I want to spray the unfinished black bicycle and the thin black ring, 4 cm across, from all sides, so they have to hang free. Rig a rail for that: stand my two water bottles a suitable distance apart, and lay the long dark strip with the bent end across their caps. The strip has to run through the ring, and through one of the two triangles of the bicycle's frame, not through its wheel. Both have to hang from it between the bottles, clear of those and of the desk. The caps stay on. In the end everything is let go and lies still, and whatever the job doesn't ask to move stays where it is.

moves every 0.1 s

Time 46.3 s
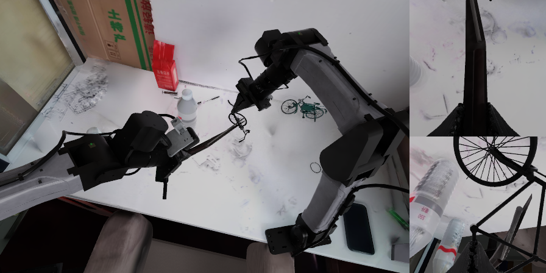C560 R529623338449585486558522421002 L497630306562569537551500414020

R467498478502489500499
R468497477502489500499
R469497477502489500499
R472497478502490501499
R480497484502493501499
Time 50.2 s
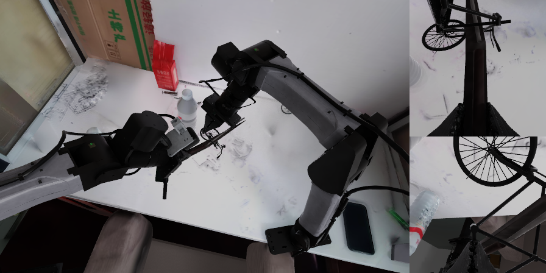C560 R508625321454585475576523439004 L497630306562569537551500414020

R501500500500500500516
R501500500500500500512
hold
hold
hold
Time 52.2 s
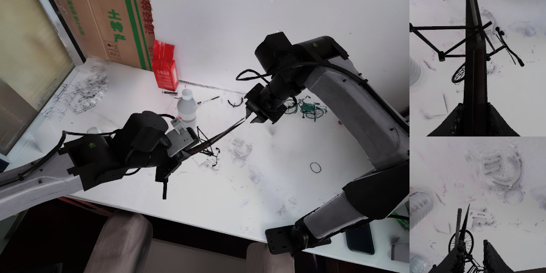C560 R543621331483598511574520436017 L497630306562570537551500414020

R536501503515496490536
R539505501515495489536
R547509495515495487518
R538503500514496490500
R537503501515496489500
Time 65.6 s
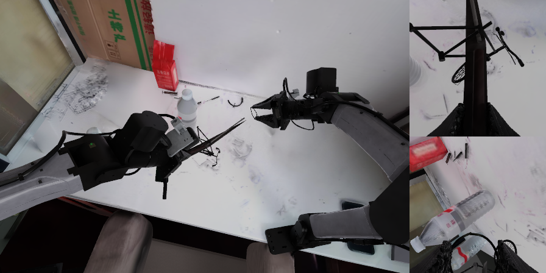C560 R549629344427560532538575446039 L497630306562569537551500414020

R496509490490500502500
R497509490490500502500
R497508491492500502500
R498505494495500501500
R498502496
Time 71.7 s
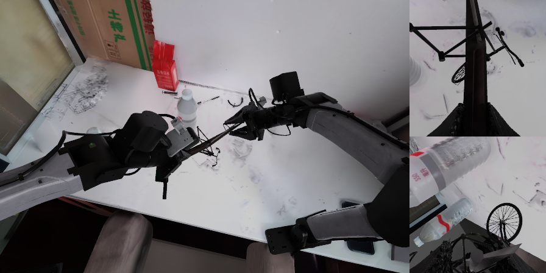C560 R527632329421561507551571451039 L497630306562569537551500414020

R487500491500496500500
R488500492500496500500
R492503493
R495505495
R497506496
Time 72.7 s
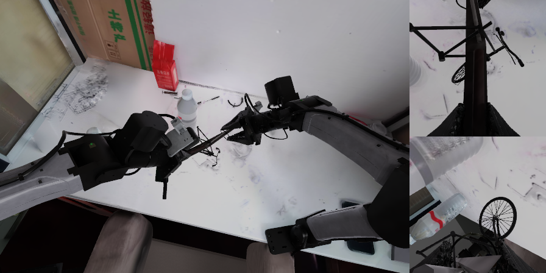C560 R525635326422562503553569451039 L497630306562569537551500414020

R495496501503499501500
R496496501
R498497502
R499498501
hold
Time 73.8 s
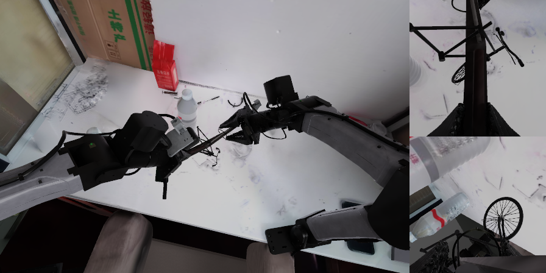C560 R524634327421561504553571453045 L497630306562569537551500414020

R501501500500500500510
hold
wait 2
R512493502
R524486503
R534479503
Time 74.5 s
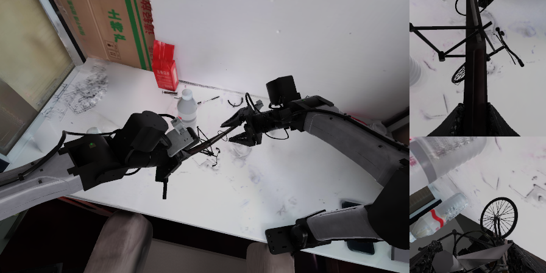C560 R528633327421562504553570452054 L497630306562569537551500414020

R539472504
R538469501
R537471496500496500500
R525481492498496500500 L487492502500501501490
R512490490496496500500 L475483504
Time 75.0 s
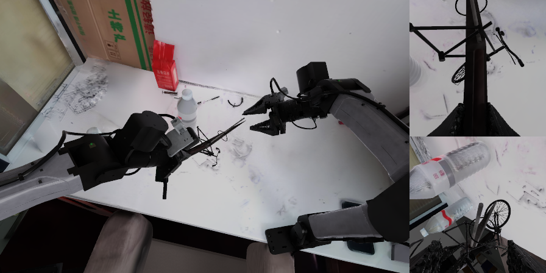C560 R541623332422561510552573455054 L497630306562569537551500414020

R503498489495496500500 L473481502
R501498493496497501500 L463473502500502500490
R501497497497498501500 L459467499500504500490
R501496498497498501500 L464471494499505500490
R500498499497499501500 L463473493498505501490
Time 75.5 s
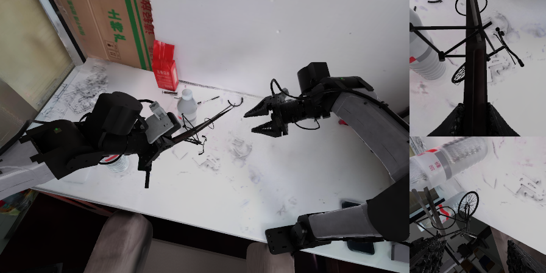C560 R542623329421562506553572456054 L486623311561568539553502415020

R500501499497499501500 L462476492497506501490
R501503499 L466479491497506502490
R501502500 L464473493498506501490
R501500501 L463468492499506500490
R501499502 L469467491500506499490
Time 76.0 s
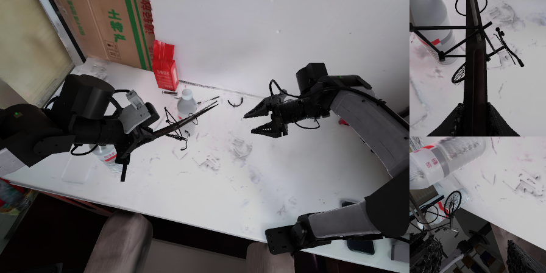C560 R541623328421561503553571454054 L472617313560571537551501414020

R501499502 L466464494500506498490
L465464496500506498490
L472471494499506499490
L474477499499506499490
L479482499499506499490
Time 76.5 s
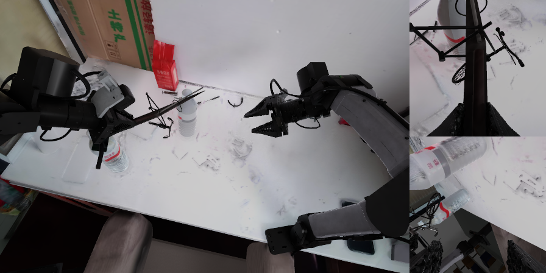C560 R542623329421561503553571454054 L462610317561570537551502414020

L480485503498506499490
L483492505498505500490
L489499504496505500490
L494507503495505501490
L495510501494505501490
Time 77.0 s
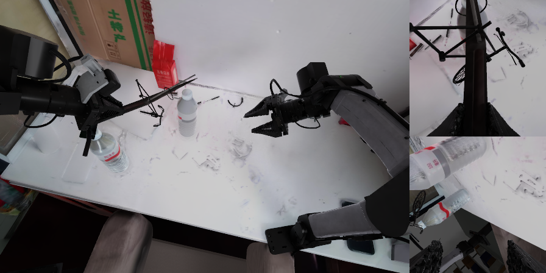C560 R542623329421561503553571454054 L456604322562568539550504413020

L495507501495505500490
L495504500495504500490
L496502499496504499490
L497503498496504499490
L496505499495504499490
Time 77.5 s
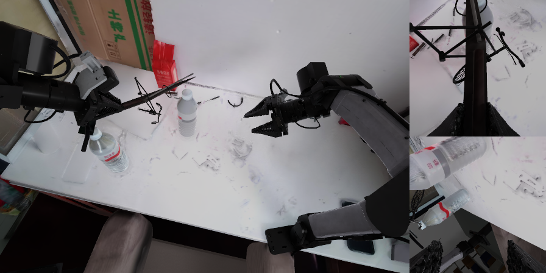C560 R542623329421561503553571454054 L454605325562569538549504413020

L497505498495503500490
L498504497495503500490
L499504493495503500490
L499503493495503500490
L500504493495503499490
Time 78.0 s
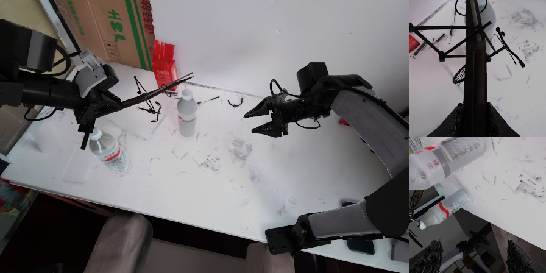C560 R542623329421561503553571454054 L454605326562569538549504413020

L500504493495503499490
L499504494496503500490
L499503496497502500490
L500502498
hold
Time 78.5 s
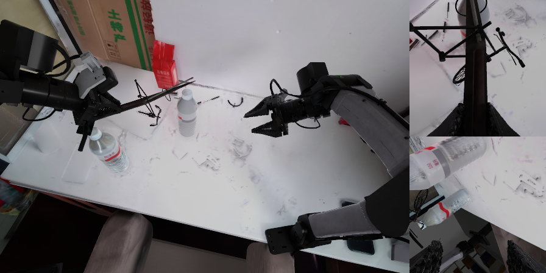C560 R542623329421561503553571454054 L453606325563570534547501412020

hold
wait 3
L499506499
L499511498
L499515497
L499514498
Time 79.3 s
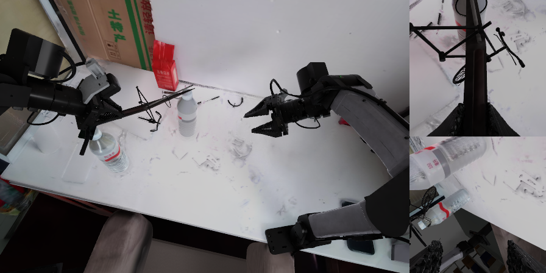C560 R542623329421561503553571454054 L454611324563572531546498411020

L500504500504500498490
L498503498503500499490
L496503496
L495504495
L495503495
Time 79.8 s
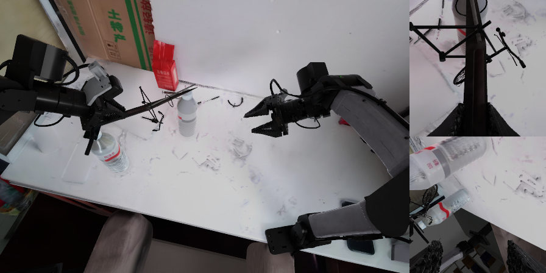C560 R542623329421561503553571454054 L455613325565569532545499411020

L495503495
L495503495
L495503495
L495503495501498502523
L495503495501498502523
L495503496500498502520
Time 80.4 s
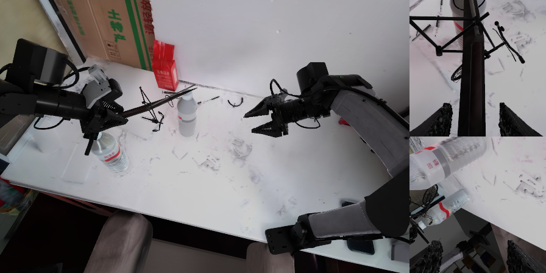C560 R542623329421561503553571454054 L454614324564570531545498411041

L497497499
L498493500
L499494500
L500497500
L499487497
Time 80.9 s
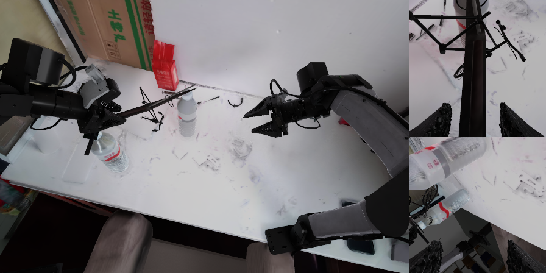C560 R542623329421561503553571454054 L453613324563570533546500411042

L497475494
L489466481
L481462469
L478473464
L480483469
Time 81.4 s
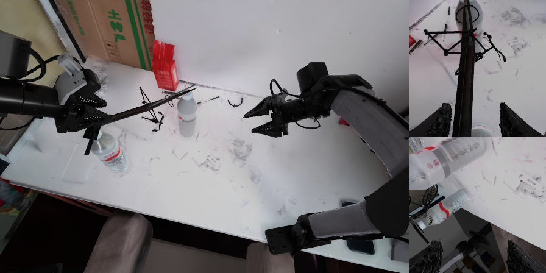C560 R542623329421561503553571454054 L449599317564567538548504412042

L485497476495501501500
L490508482493502502500
L492511485493502502500
L493507486494502501500
L494503485496502500500
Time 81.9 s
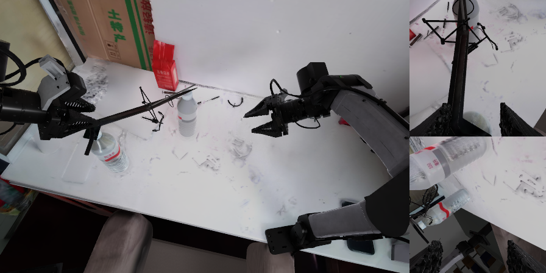C560 R542623329421561503553571454054 L445598313563569537548503412042

L494500485496502500500
L495501486496503500500
L496502488496503500500
L497504491496503500500
L499504492496502500500
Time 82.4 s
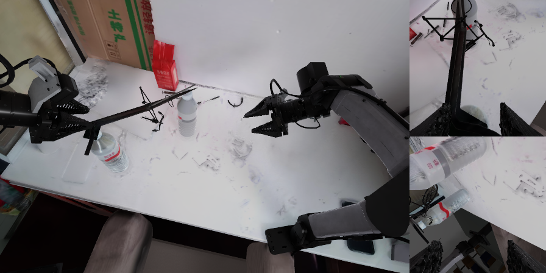C560 R542623329421561503553571454054 L443597310562569537548504412042

L499505493495502500500
L500505493495502500500
L500505493496502500500
L500504494496502499500
L500504495497502499500
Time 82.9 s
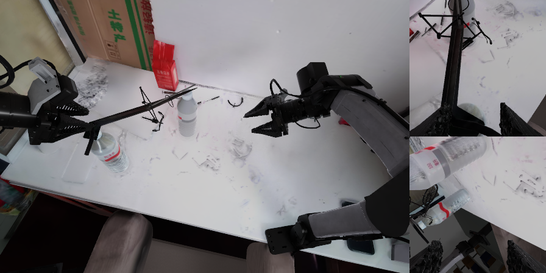C560 R542623329421561503553571454054 L443597309563569536547502412042

L500503496497502499500
L501503497
L501502499
hold
hold
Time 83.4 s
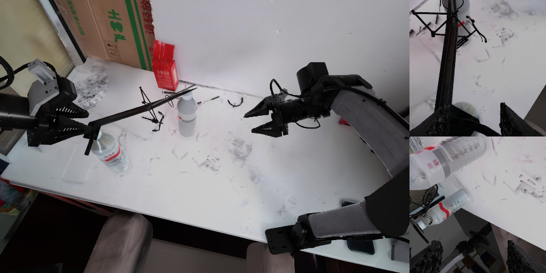C560 R542623329421561503553571454055 L443597308564569533546500411042

L500501502
L500501502
L500502502
L500501501
L500502501
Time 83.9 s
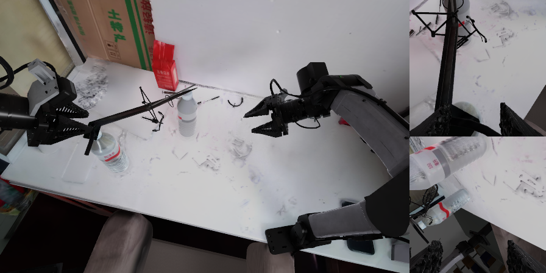C560 R542623329421561503553571454055 L443597308564569533546500411042

L500501501
hold
hold
hold
hold
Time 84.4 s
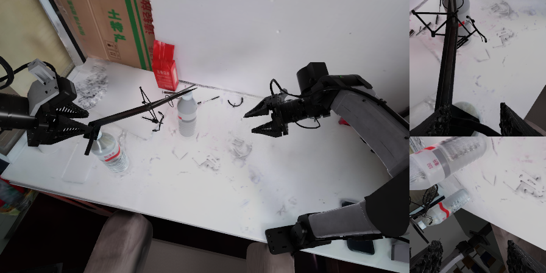C560 R542623329421561503553571454055 L443597308564569533546500411042

hold
hold
hold
hold
hold
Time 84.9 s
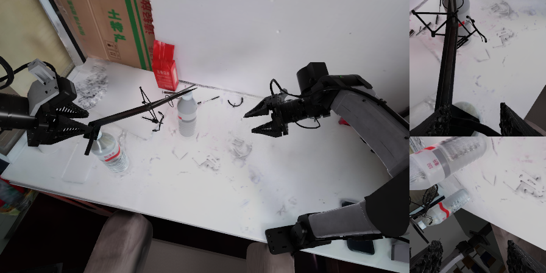C560 R542623329421561503553571454055 L443597308564569533546500411042

done
